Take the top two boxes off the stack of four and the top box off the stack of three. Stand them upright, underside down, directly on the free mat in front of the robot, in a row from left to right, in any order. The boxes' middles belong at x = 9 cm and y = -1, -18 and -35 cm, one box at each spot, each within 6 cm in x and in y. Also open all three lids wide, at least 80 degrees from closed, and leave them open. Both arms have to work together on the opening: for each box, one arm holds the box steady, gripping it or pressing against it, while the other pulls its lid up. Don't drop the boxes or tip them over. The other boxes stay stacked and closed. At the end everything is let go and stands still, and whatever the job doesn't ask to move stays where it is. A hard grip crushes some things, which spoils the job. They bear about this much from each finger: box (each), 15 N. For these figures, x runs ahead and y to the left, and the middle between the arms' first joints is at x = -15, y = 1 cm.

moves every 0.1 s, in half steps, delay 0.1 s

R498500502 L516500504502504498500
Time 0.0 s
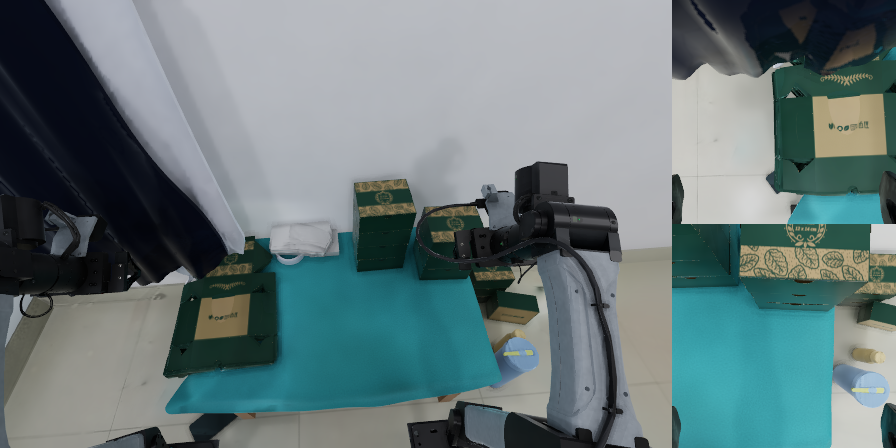C552 R566635336498589545600499506098 L390633326497588548600501506098

R497500506500498504500 L531500508504508496500
R495500509501496506489 L557498515511516495489
R490498515501494508489 L574492519515520492489
R488494515503494510495 L573488513515520490495
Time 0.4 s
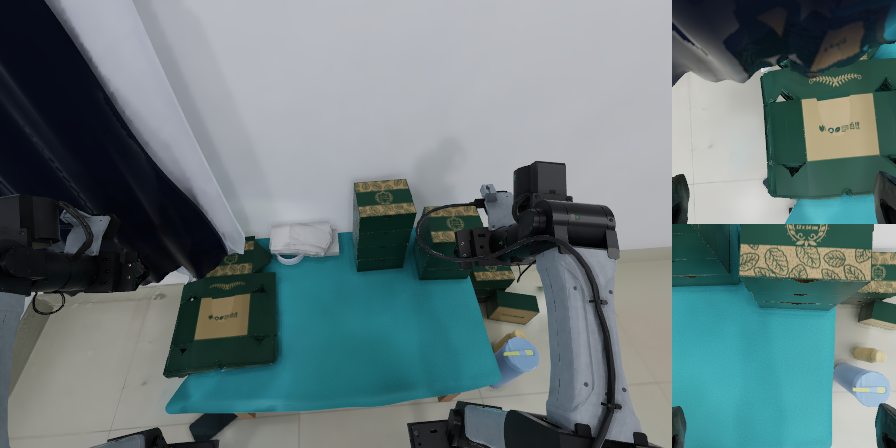C552 R566636337496590544600500507088 L397635329502587550600500497088

R486492518505494513490 L577486511516520488490
R486486518507494513490 L585488512518522488490
R484484520509492513495 L593490513518524486495
R483480524511492513490 L591488513516524486490
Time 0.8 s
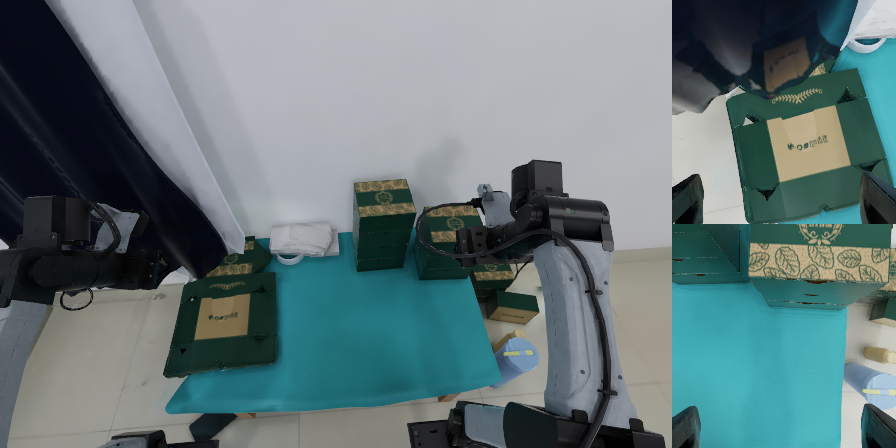C552 R565638338491591542599505509079 L410634332512582556599497484078

R483478526511492513490 L591488513516524486490
R485476528512492514495 L591488513516524486500
R484472530512492514490 L589490513514524486491
R484470534512492514490 L587488514514524486491
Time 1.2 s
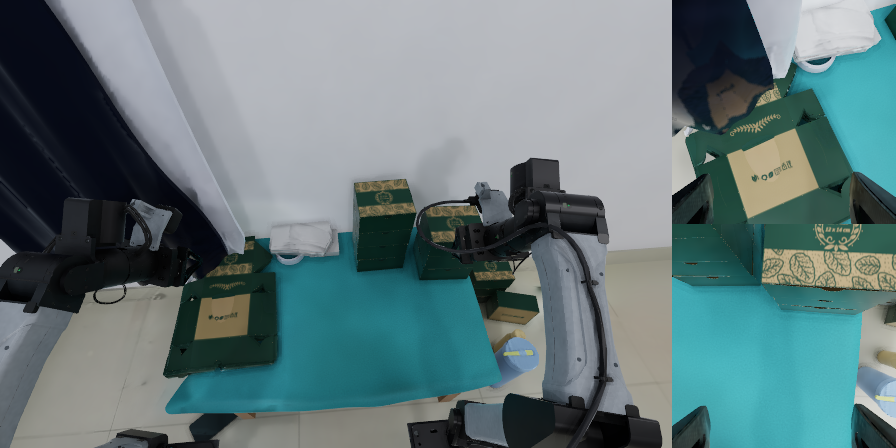C552 R563639341486590541599511511064 L425634336524576560595494469064

R484470534512492514495 L586490518514524486500
R483474540512492514491 L586496526512524487491
R484472546515492512491 L583502534507524489491
R484472550515492512500 L580504538507524489500
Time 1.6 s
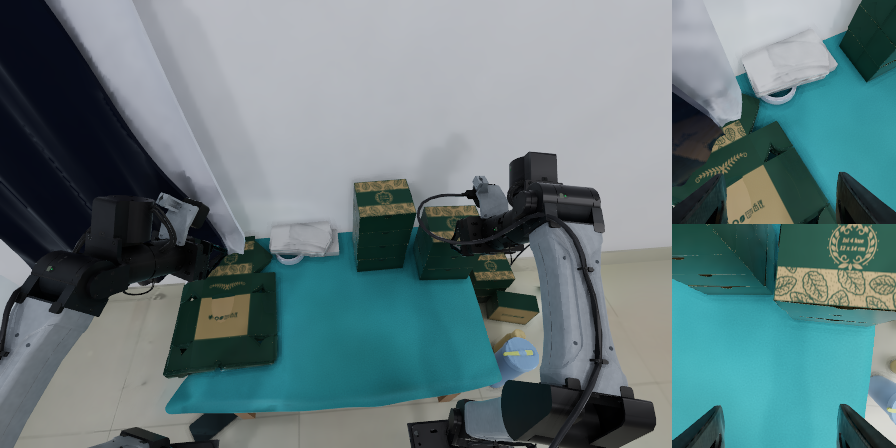C552 R561639345480589541598516514052 L439633341536569563590492457052

R482472552513492512491 L580500542507524489491
R481472556512492514492 L580494542509526489491
R481472558512492514500 L581492544511526489500
R479472558512494514491 L581478546516528488492
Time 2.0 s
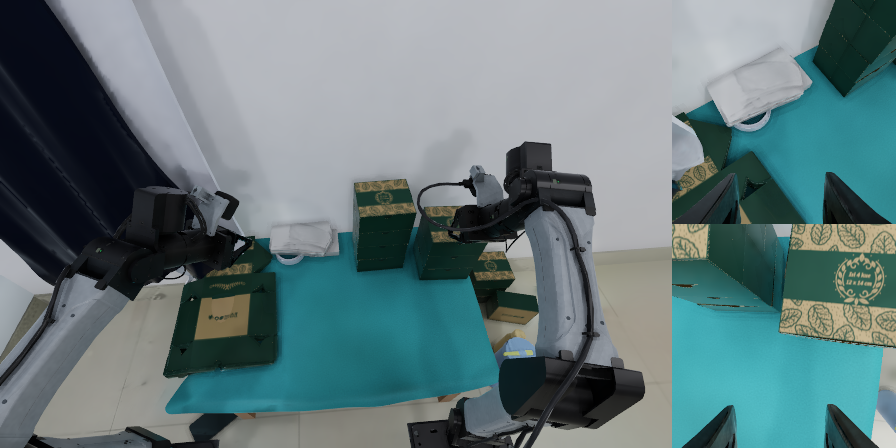C552 R561639353475588542597520516044 L451637350546566560584489447043

R479472558512494514491 L583468546520528488492
R477470558512492514500 L583466546520530488500
R473472557511492513491 L583470546517530490491
R471472557511492513491 L583470546517530490491
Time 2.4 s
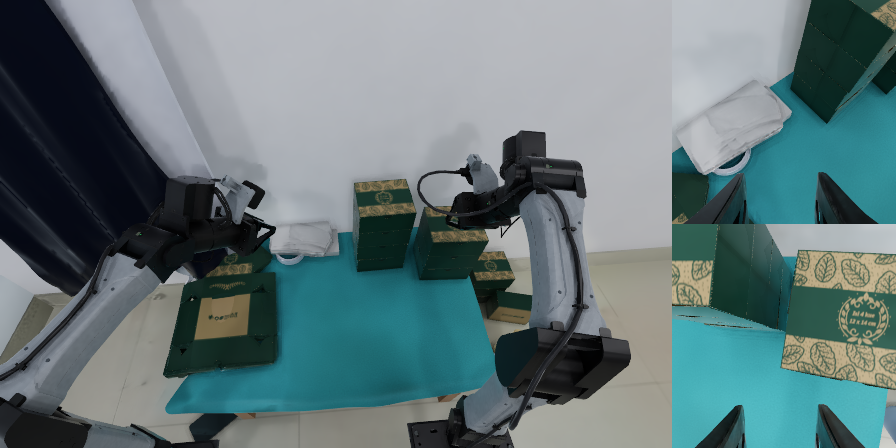C552 R560639361471586543596523518031 L463637358556560558577489437031

R472474553511492513500 L583470546520530488500
R472474551508492515492 L585468544520530488492
R472476551508494515492 L585470544520532488492
R470476553508494515500 L585470544520532488500
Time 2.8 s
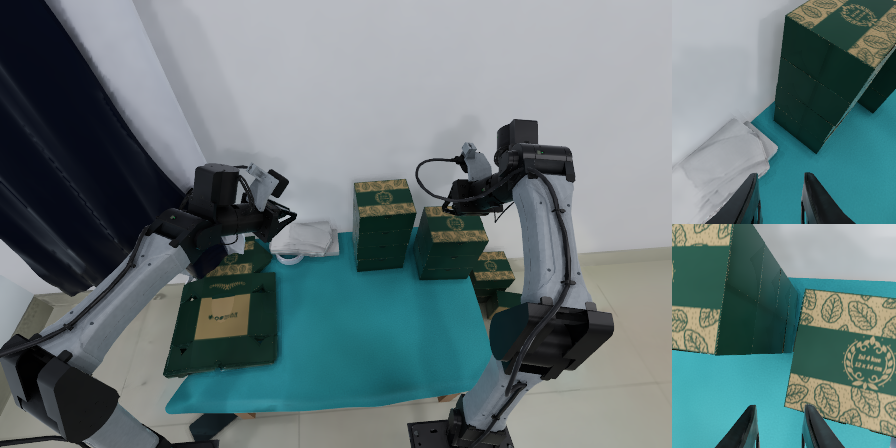C552 R558639370467584543594526521020 L475637367565553554568490427019

R470476551506494515491 L584470542519532490491
R470476551506492517491 L584470542519532490491
R470478551508492517495 L586468542522532488500
R470482551508492517500 L584474542522530488500
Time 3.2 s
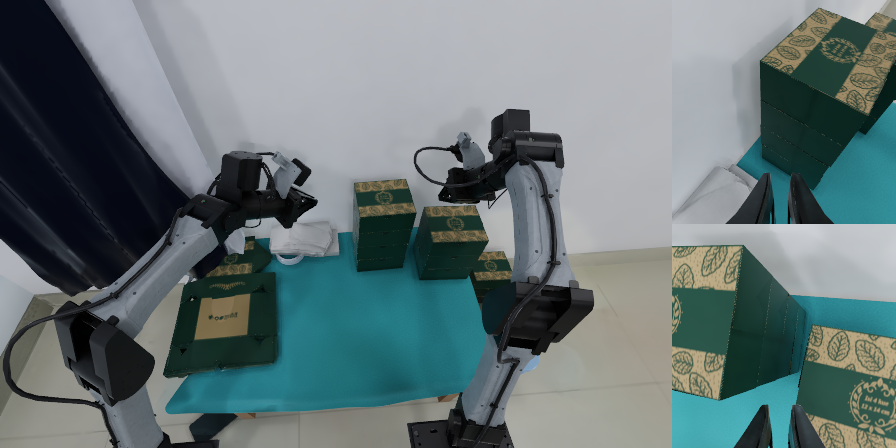C552 R557638378462582543592531523011 L487636376574547548558493419011

R470484547508492515500 L582480538520530488500
R471484545506494515500 L575484533517528490500
R474484529507494513500 L550482518515522492500
R475490521507496511490 L536494506513518493490
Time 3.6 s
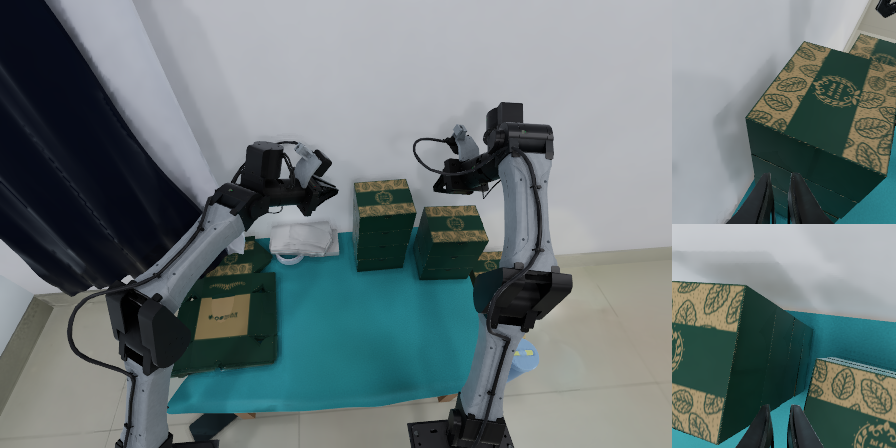C552 R555640385458580542591535525010 L498638384580541543549496413011

R476494515507496509490 L530498504511516493490
R478500514505496509500 L530502506511514493500
R477502507503496508500 L530510506509512495500
R479492504505496509500 L524506501508512497500
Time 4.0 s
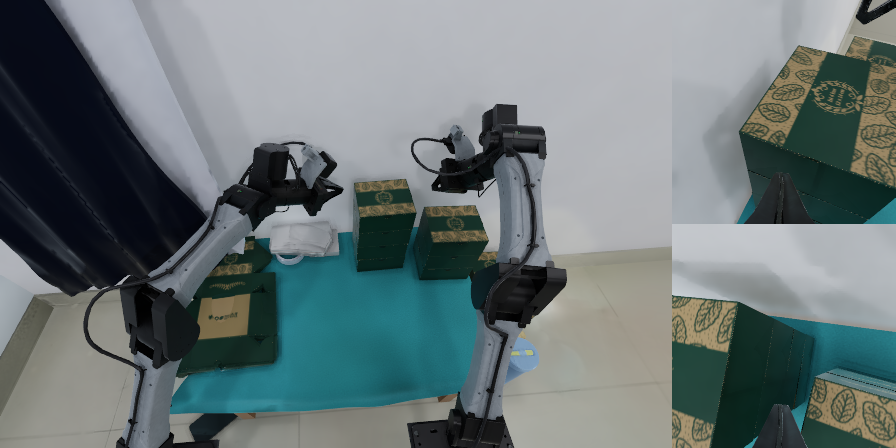C552 R555643388457580542590535525000 L501640385583538541545497411000

R478486497505496509500 L518506498506510497500
R478478495507496507500 L515504496506508497500
R481476494509496507500 L513510495504508498500
R481470492511498507500 L511522493500508500500
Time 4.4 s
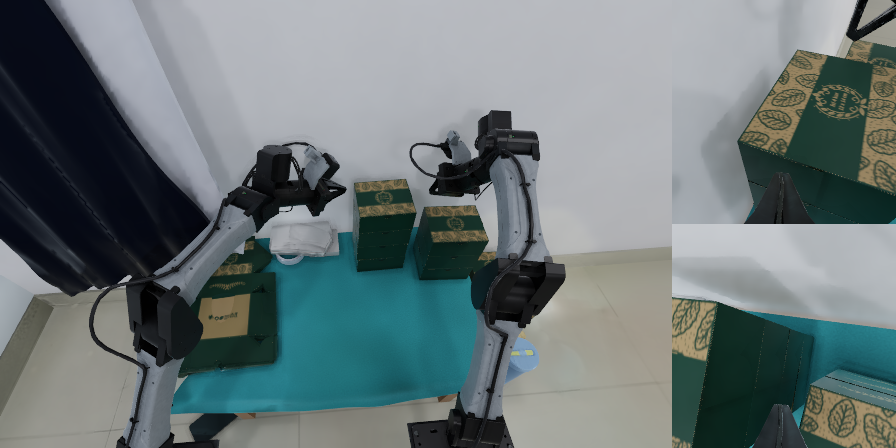C552 R555647389456580540590537525000 L502642386584537541544498410000

R479466489511498505500 L511518493502506500500
R479462489509498505500 L509518493502506500500
R481460492509496505500 L509510491502506500500
R483462492509496505500 L509498493504506498500
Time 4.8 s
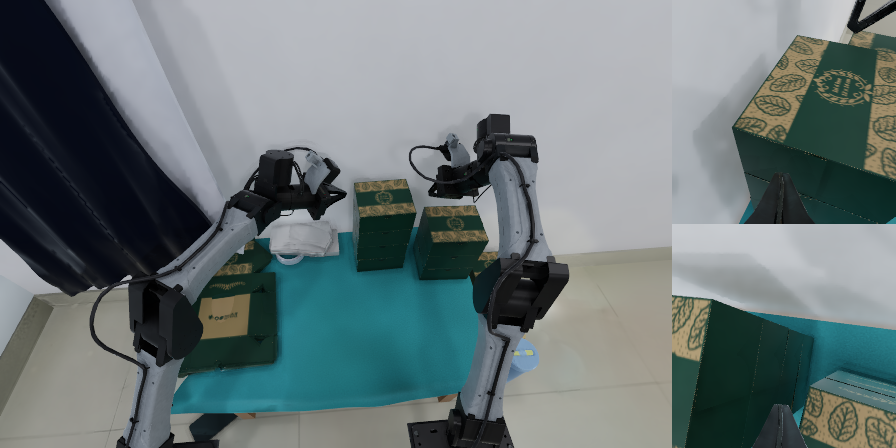C552 R554648388456580541590537525000 L502645386584538540544498410000

R483462494509498505500 L509494493504506498500
R483460494509498505500 L509494493504506498500
R483462492509496505500 L509494491504506498500
R485464494509498505500 L507494493502506498500
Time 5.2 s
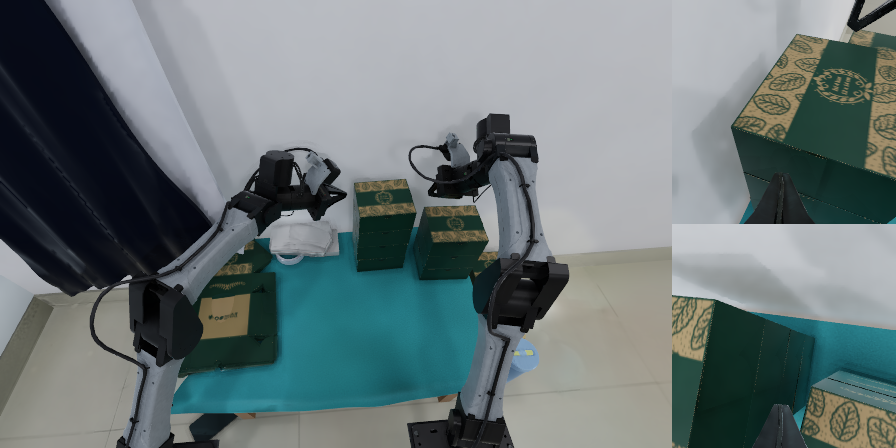C552 R554647388455579541589537526000 L502644386584537540543499410000

R489470495507498505500 L505498493
R492484499 L502496496
R496498502
R500504504
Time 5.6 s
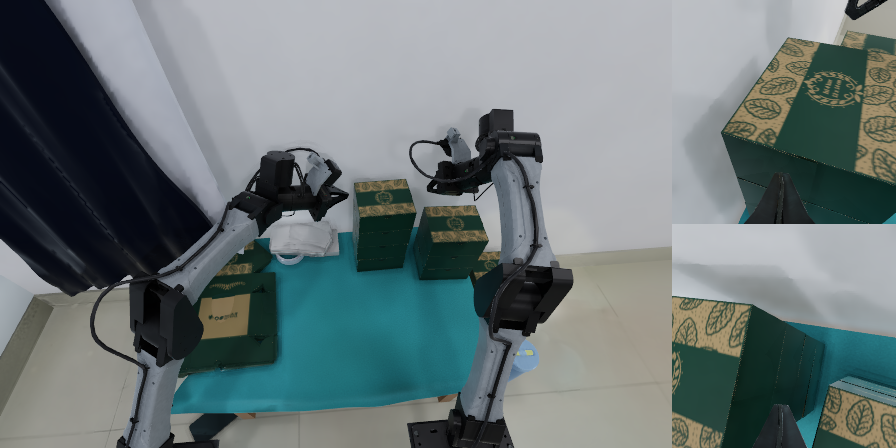C552 R552643387453577544588538528000 L503644385585536538541499409000

R502504502
R502504502
R502504502
R502504502
R502504502
R502504502
R502504502
R502504502
R488516499 L498510498
R477530493 L497522494
R468552482 L497546490500498500500
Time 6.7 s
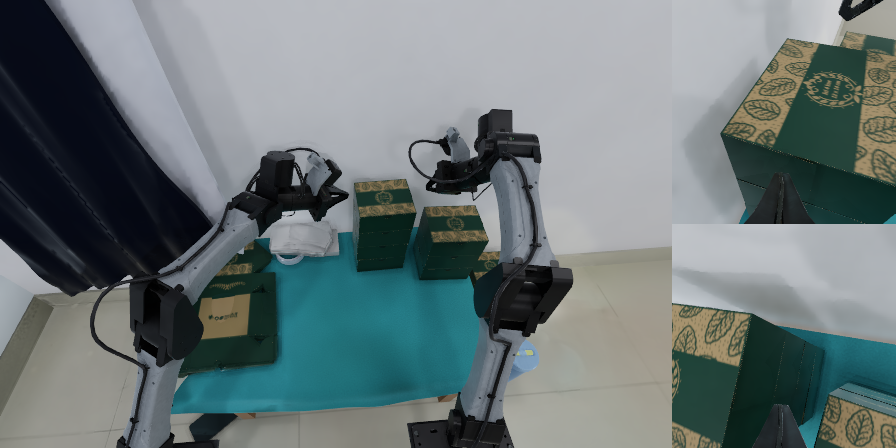C552 R551646389453576545588538529000 L503646385585536538541499409000

R468554478 L499552488
R480542480 L501532488
R488534480496502496500 L503506492
R494518485496502496500 L504490496504496498500
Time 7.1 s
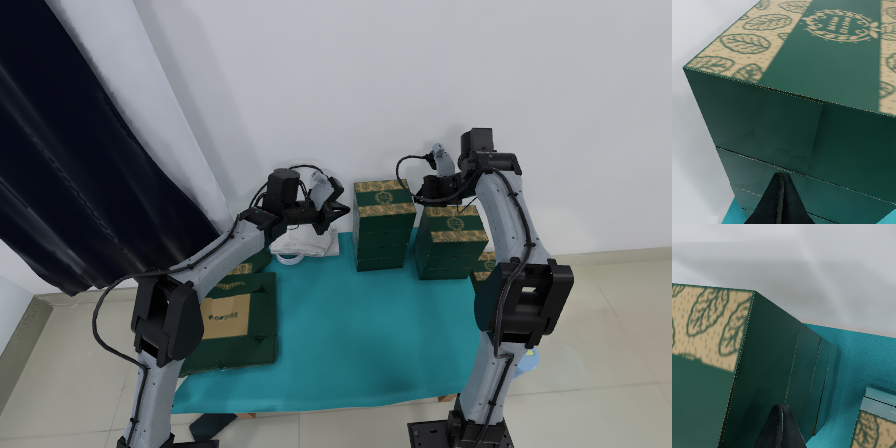C552 R545654387451576543587540529000 L505657384585537537540498408000

R491508487 L506488497
R487498488 L512486499
R483498488 L516486502
R487498488500504496500 L513486506502494498500
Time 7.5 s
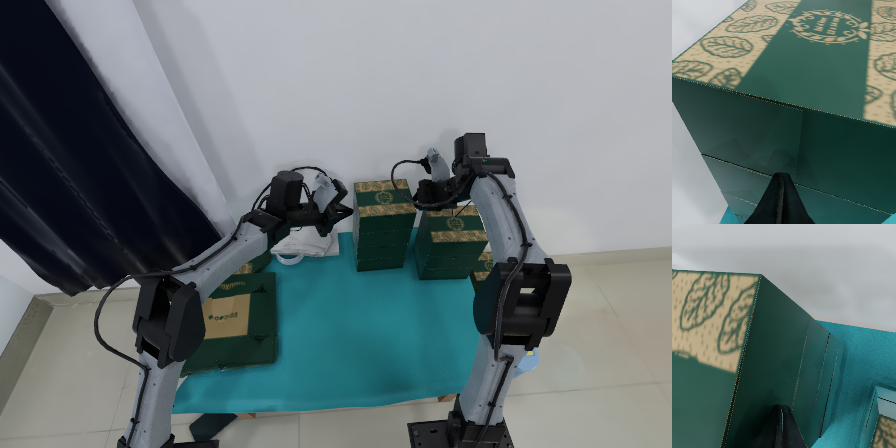C552 R543655387451576542587540530000 L507657383586537536539499408000

R491498489500504496500 L511486511502494498500
R491496489 L509484509
R491494489 L509488505
R489480489 L510484503
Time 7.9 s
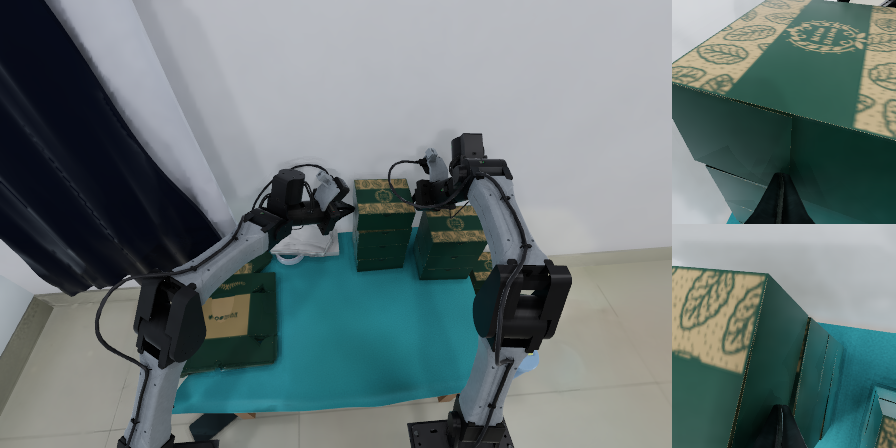C552 R543656387453577544588538528000 L507655384585536539541501409000

R489468489 L510474501
R489458491 L510466503
R488454499 L510468503
R488470499 L510482501
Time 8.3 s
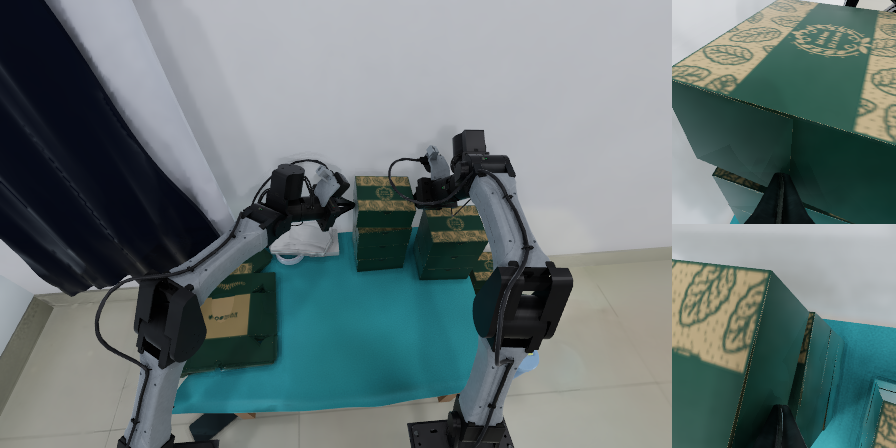C552 R543651386454577544589538527000 L507651384585536539541501409000

R488484499 L510496501
R488494499 L508502501
R488496499 L508502501
R488496499 L508502501
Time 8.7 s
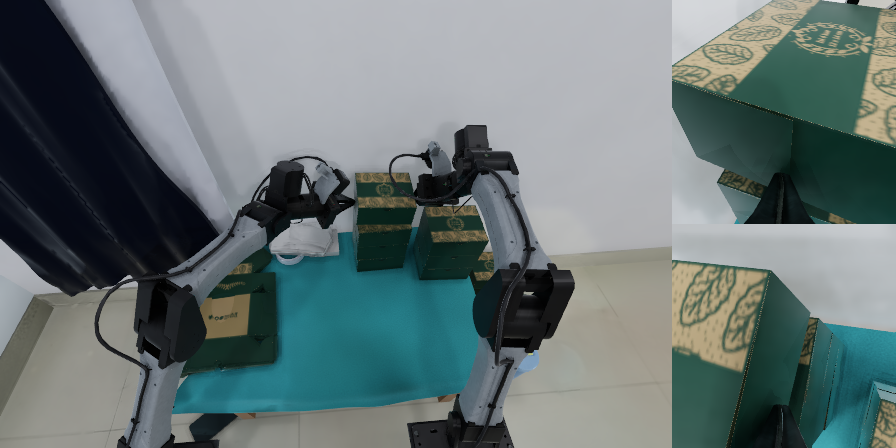C552 R543650386454577544589537527000 L507650384585536539541501409000

R490498499 L510502501
R490500499 L510502499
R490502499 L508502497
R490504499 L509500495
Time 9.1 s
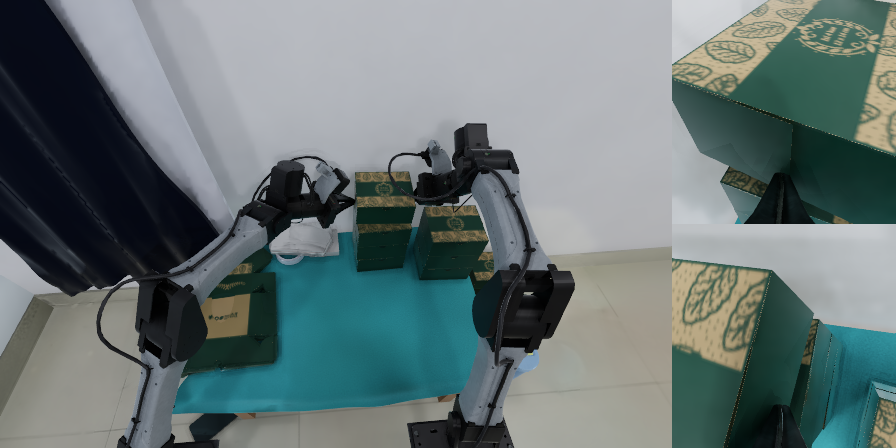C552 R543649386455577545589536527000 L507650385584536540543500410000

R490504499 L509498495
R492504499 L509498493
R492504499 L507498493
R492502499 L507498493
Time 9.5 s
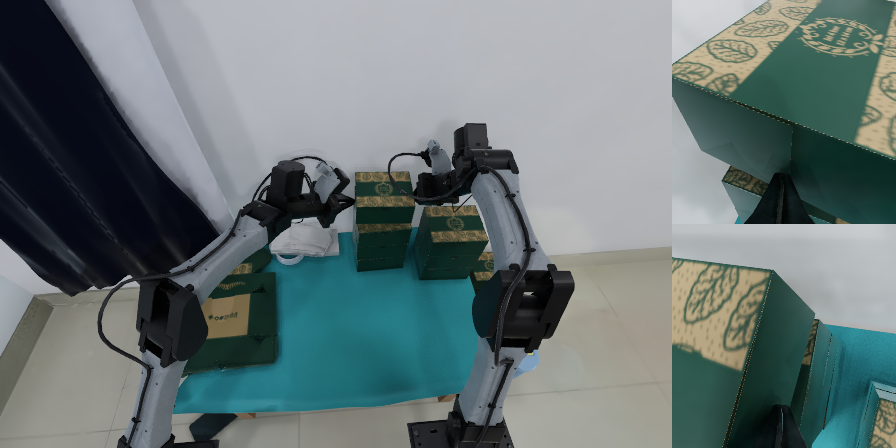C552 R543649386455577545589536527000 L507650385584536540543500410000

R492502499 L507498493
R492502499 L507498493
R492500499 L507498493
R492500499 L507498493
R492500499 L507498493
R492500499 L507498493
R492498499 L505498495
R492498499 L505498495
R494498499 L505498495
R494498497 L505498495
R494498497 L505498495
R494498497 L505498495
R494498497 L505498495
R494498497 L505498495
R494498497 L505498495
R497494488 L508494485
R499490478 L513490473
R508482451 L524484448
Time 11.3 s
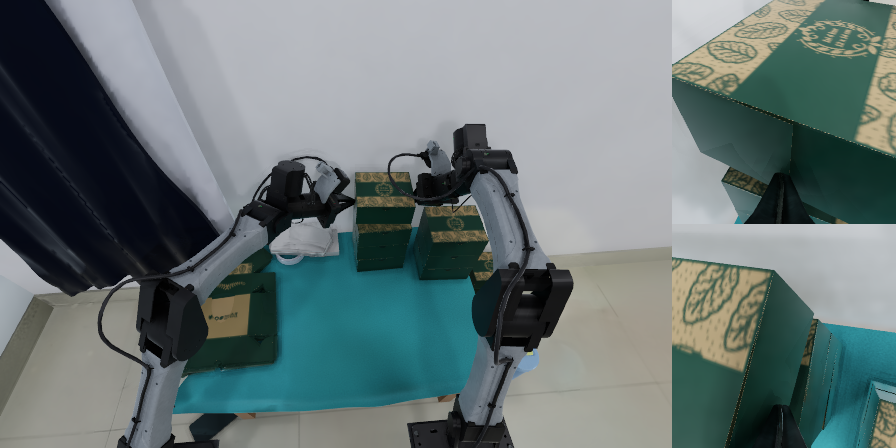C552 R543650386455578544589536527000 L507651385584537540544500410000

R519476426 L535476424
R514468431 L530460431
R517462427508494503500 L533444427507502495500
R520474420505494505500 L535446422507502493500
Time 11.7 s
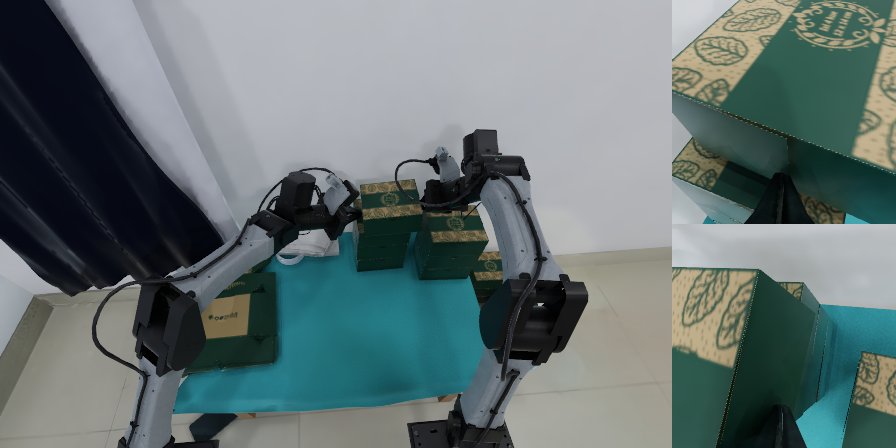C552 R547648378457579545590535524000 L512653377583540539543499410000

R527486411501494506500 L543452412505502495500
R533488409501492506500 L549454409505502495500
R533490411503492508500 L547454411507502493500
R531490411505490509500 L546454415507502493500
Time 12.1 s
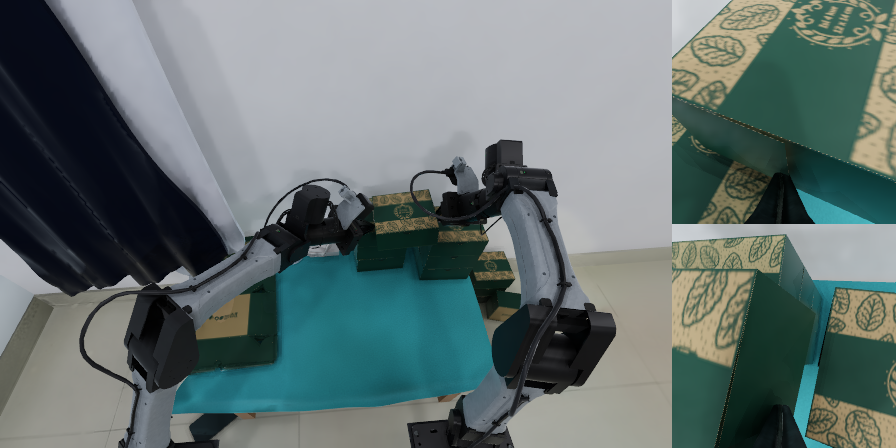C552 R556647366459580544591534523000 L520653364583541539543499410000

R528494413505488511500 L544456415505500493500
R526496414505486511500 L544456419505496491500
R524498416505484511500 L539456422507494491500
R522506420505480511500 L537462426507488491500
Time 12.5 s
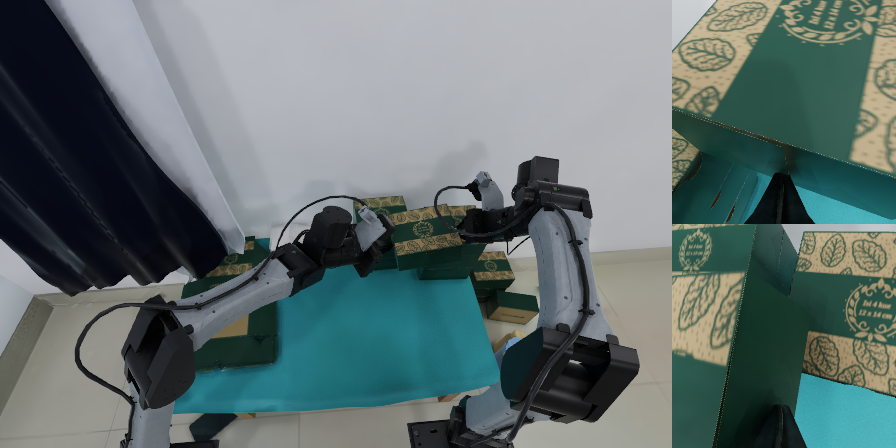C552 R565647354459580544591533524000 L530655350582542538543499410000

R519510426505476511500 L536466430507484491500
R516514429505474511500 L532468435507480491500
R512526435507472513500 L529476445507476489500
R511538439505470513500 L523478456510472487500
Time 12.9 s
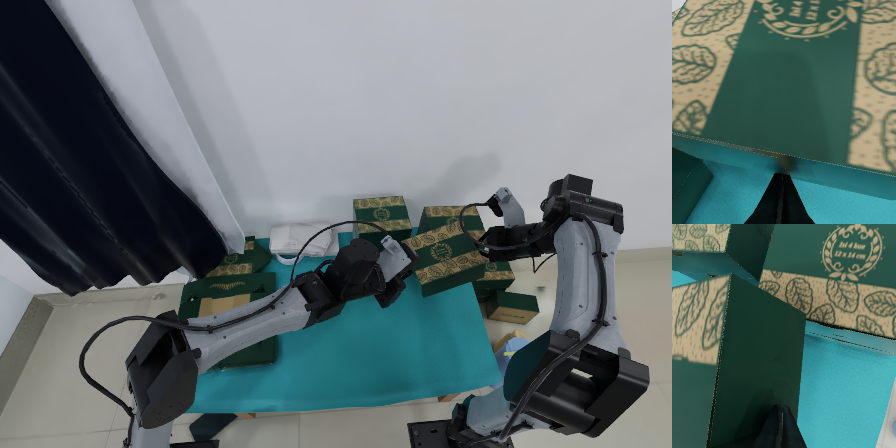C552 R572649346455579541588533532000 L539661334580544541545500411000

R511550437501470510500 L515478476510466485500
R513566443497470510500 L506486501510458485500
R516584446493472507500 L497502526510452487500
R520594448490474503500 L493516539510448487500
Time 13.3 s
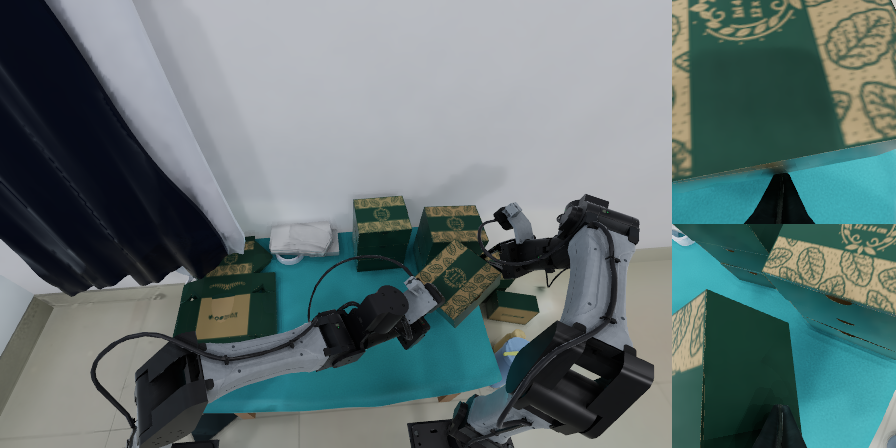C552 R574655342445575538581535548000 L547667319578543545549501413000

R522600450488476501500 L491524541509450489500
R522604452488478499500 L488528547509450489500
R525608455488478497500 L486528553509450489500
R527610455487482494500 L483530556509452489500
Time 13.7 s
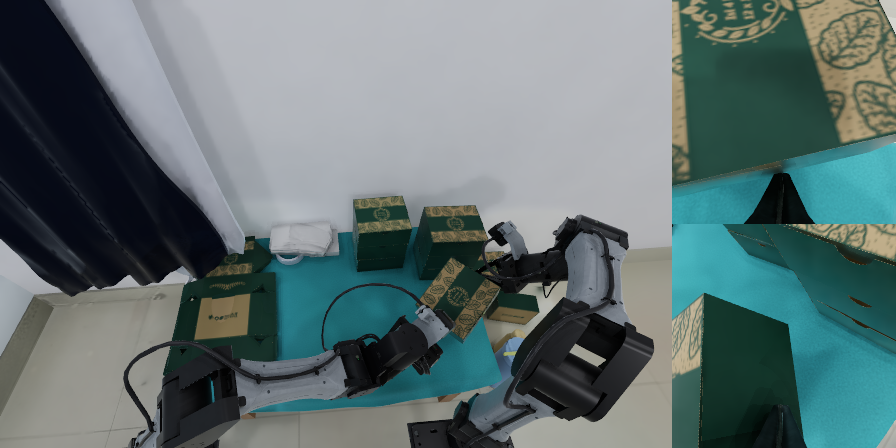C552 R574667339438572531572537558000 L552679313573543554559501419000

R532612453487484492500 L483532558509454489500
R534610452487486490500 L481536562509456491500
R538612448487492490500 L480544566509458493500
R540608448485494488500 L478542570509462493500
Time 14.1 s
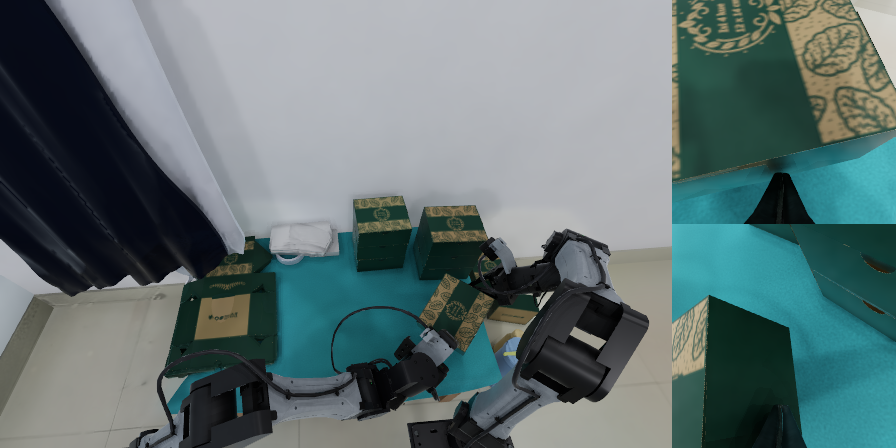C552 R575680339434571525566538565000 L555691309569541560565501424000

R541596446485498488500 L477534572509466493500
R539586446483500488500 L473524573509468495500
R538576448484500486500 L471518573506470497500
R534570448483502488500 L471514575506472497500
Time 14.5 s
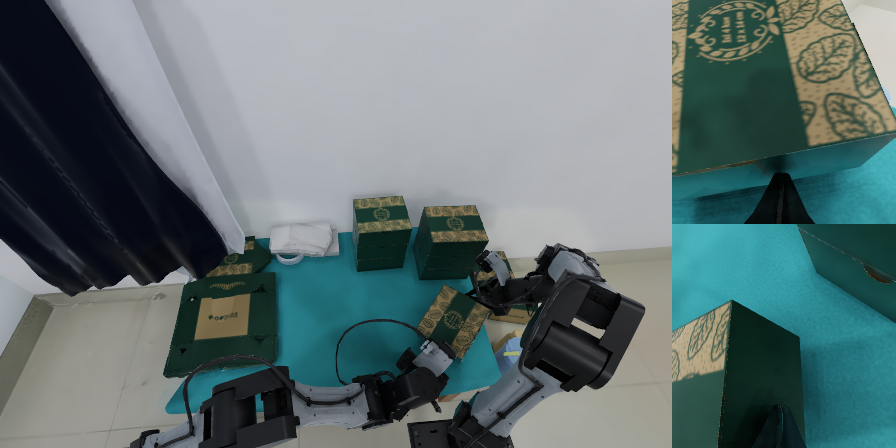C552 R576690338433570525564538567000 L556699308568539562567501426000

R534564450484502486500 L471508575506472497500
R532552449481502488500 L469500575506472497500
R530548449481502488500 L467500577508472497500
R530550449481502488500 L467502577508472497500
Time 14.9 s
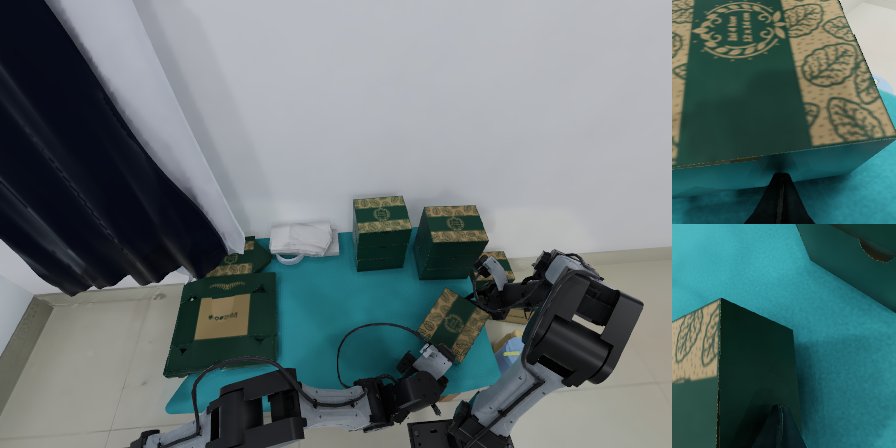C552 R576694338434570525564537567000 L557702308568538563568500426000

R528554447481504488500 L465508576506474499500
R529554445479504489500 L465510576506474501500
R527552445479504489500 L465510574506474501500
R524552446479502489500 L465510574506474501500
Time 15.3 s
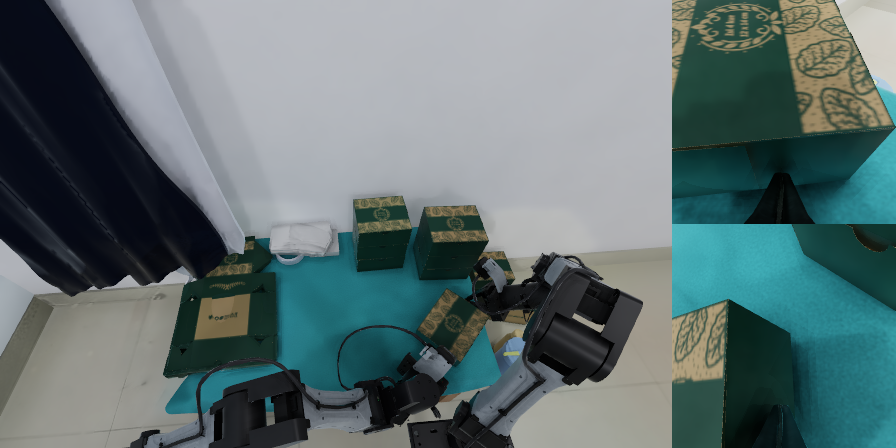C552 R577697338434570526565536567000 L557704307568538563568500426000

R524546446479502489500 L465506574506474501500
R524542446479504489500 L465502576506474501500
R526538447479504489500 L465498576506474501500
R525536445479504489500 L465498574506474501500
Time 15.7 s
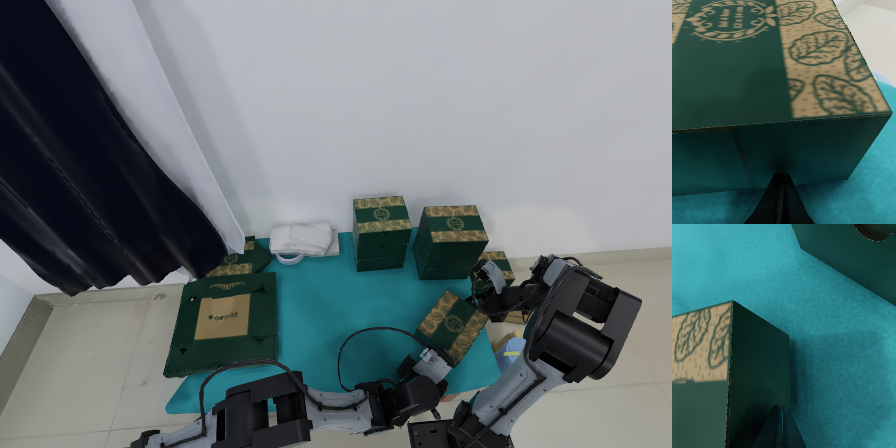C552 R577698338434570526565535568000 L557705307568538563568500426000

R525536445477504489500 L465498576506474501500
R524536446477504489500 L463498576506474501500
R520532450479500489500 L465496572506476501500
R511526461481498490500 L468494565504480498500
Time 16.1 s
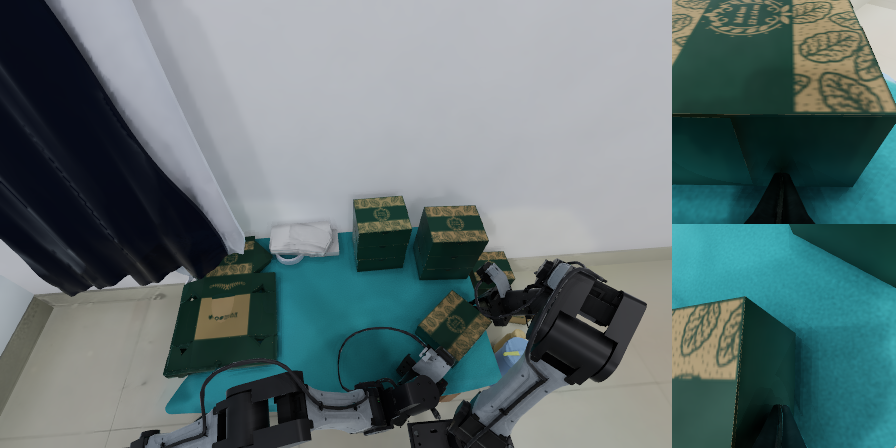C552 R580699336435571528567536565000 L557705308567538564569501427000

R504524464483496492500 L471492561504480498500
R502522466483494492500 L471492559504480498500
R502522466483494492500 L471492557504480498500
R502522466483494492500 L471492557504480498500
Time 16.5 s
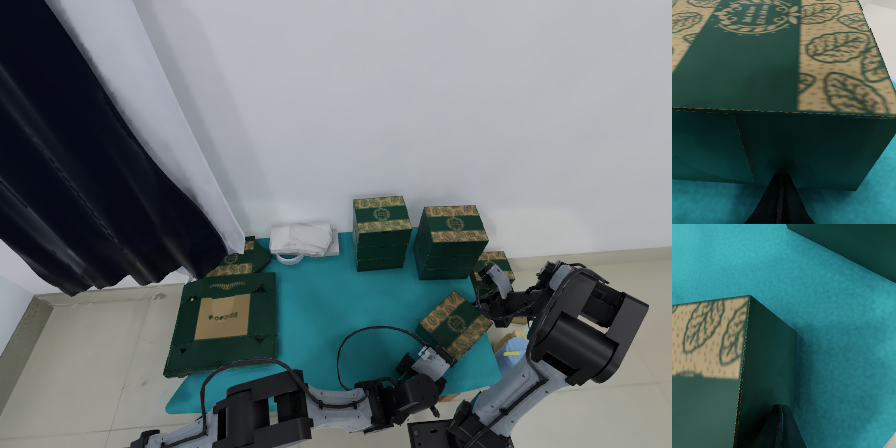C552 R580700336436571528568536564000 L556706308567538564569500428000

R502520466483496492500 L471492557504480498500
R502522466483496492500 L473492557504482500500
R502520466483496492500 L471492557506482501500
R502520466483496492500 L473492557506482499500
R502520466483494492500 L473492557506482501500
R502520466483494492500 L471492557504482500500
R502520466483496492500 L473492557504482500500
R502520466483496492500 L473492557504482500500
R500500500500500500500 L500500500500500500500
hold
L498500504
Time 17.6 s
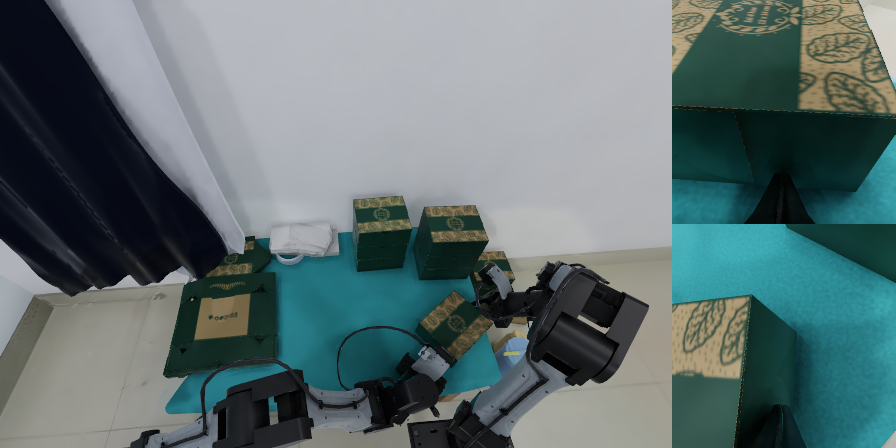C552 R580700336436571528568535565000 L556706309567538564569500428000

R500504496 L497500506
R503504494 L497500506
R501506494 L499500506
R501510492 L499500508
R501512490496504498500 L499500510500504500500
R502514486496508498500 L498500514500508500500
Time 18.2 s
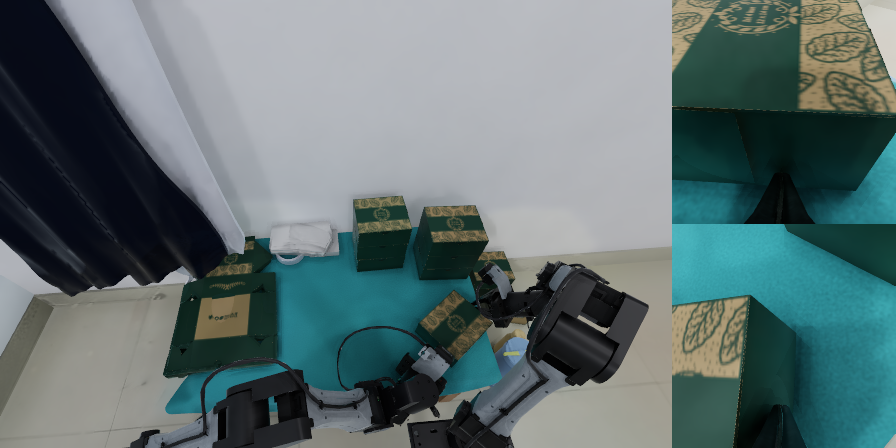C552 R580700336436571529568534565000 L557706309567538564569500428000

R504512482496516500500 L494500515500516500500
R505506478494524501500 L490500519500524502500
R496498479492520503500 L488500515502520502500
R492496479491522505500 L486498512502524504500
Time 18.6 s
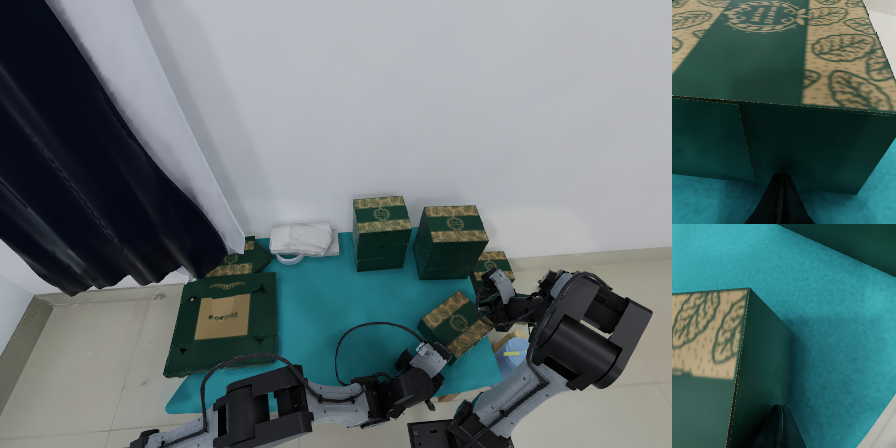C552 R583702335441572536574531560000 L557706310572536559564498423000

R492496479491524505500 L482496514502526504500
R488498478491520507500 L482496514501522506500
R488496482491520509500 L484488512502520504500
R488496482491520509500 L483488510502520504500
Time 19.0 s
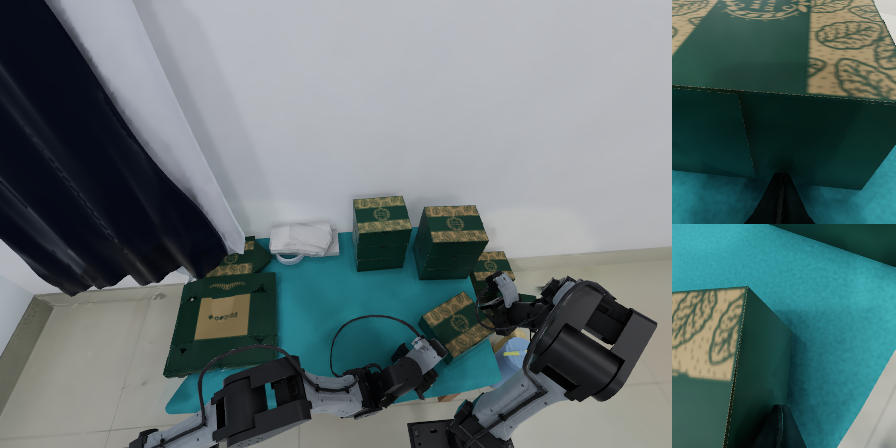C552 R585702334445573541579530553000 L556707311577537552556498417000

R486496484493516509500 L483488510502516504500
R484496486493512509500 L485488506502510502500
R483496490493508509500 L487488505504506502500
R483494490495506507500 L487488505
